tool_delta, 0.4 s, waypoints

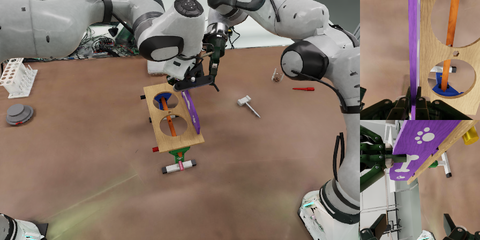R 123 601 666, -14 40 -91, 3 92 40, 88. L 14 593 620, -3 97 26, -96 4 -29, 9. Camera 857, 0 79 62, 100 0 0

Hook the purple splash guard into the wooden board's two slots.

R500500500 L500499499500501501491
